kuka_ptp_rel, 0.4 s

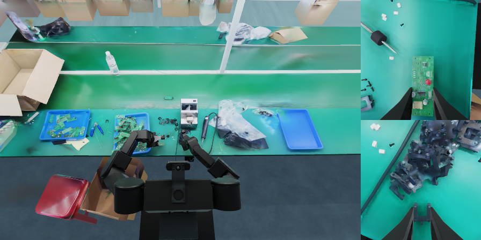R joints -21 17 46 -96 -25 -20 80, 402 -67 19, 28 15 -95, 45 -90 -1, 20. L joints 29 -28 -33 81 37 -63 -68, 405 141 38, 7 -39 -92, -100 -5 -5, 25. Camera -109 6 1281, 49 -2 -87, -1 -100 2

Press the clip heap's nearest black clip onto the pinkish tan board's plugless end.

R: PTP_REL {A1 -6.77, A2 6.56, A3 3.34, A4 -3.07, A5 -11.91, A6 12.21, A7 0.04}
R: GRIP(14.9)
L: PTP_REL {A1 -0.60, A2 1.08, A3 0.22, A4 -2.49, A5 -5.49, A6 -1.66, A7 4.58}
L: GRIP(14.1)
